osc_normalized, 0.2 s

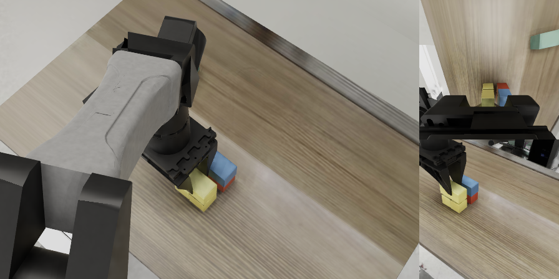R 241 77 59, 1 0 -100, 100 -2 1, 25. Camera 49 -107 750, 33 28 -90, 64 -77 0

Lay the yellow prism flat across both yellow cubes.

[0.002, 0.000, 0.001, 0.000, 0.000, 0.000, 1.00]
